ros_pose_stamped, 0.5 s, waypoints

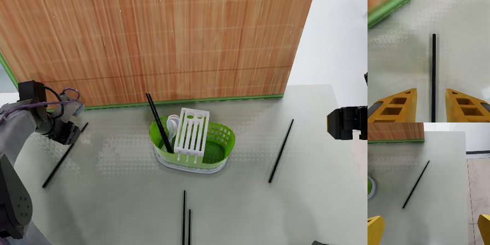R 275 -358 315, 49 -2 -87, -1 -100 1, 93. L 409 360 49, 24 -13 -96, -48 -88 0, 25. Camera 32 22 849, 44 -2 -90, -5 -100 -1
right_pose: {position: {x: 0.2749, y: -0.3577, z: 0.3151}, orientation: {x: 0.968, y: -0.005, z: 0.252, w: 0.008}}
right_gripper: {position: 0.0930}
left_pose: {position: {x: 0.4086, y: 0.3601, z: 0.0489}, orientation: {x: 0.959, y: -0.247, z: 0.133, w: 0.032}}
left_gripper: {position: 0.0254}

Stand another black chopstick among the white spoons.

right_pose: {position: {x: 0.2747, y: -0.3577, z: 0.3152}, orientation: {x: 0.968, y: -0.005, z: 0.252, w: 0.008}}
left_pose: {position: {x: 0.4061, y: 0.3571, z: 0.0115}, orientation: {x: 0.960, y: -0.243, z: 0.132, w: 0.032}}
left_gripper: {position: 0.0263}
